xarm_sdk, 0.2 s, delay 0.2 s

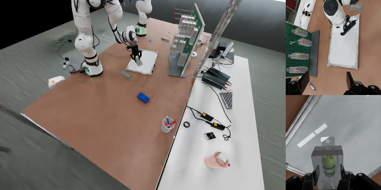R 325 -197 74, 35 -13 -93, 54 83 9, 46. L 38 81 497, 62 -19 -76, -78 -27 -57, 75. Camera 851 -1152 876, -24 55 -80, 88 47 6
right.set_servo_cartesian([325.3, -196.8, 74.1, 174.2, 21.3, 144.7])
right.set_gripper_position(433)
left.set_servo_cartesian([37.9, 80.8, 497.4, -143.4, -18.0, -84.1])
left.set_gripper_position(716)

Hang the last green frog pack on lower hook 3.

right.set_servo_cartesian([341.9, -171.5, 90.2, 158.4, 16.2, 124.7])
right.set_gripper_position(46)
left.set_servo_cartesian([38.1, 80.7, 497.4, -143.4, -18.0, -84.1])
left.set_gripper_position(720)
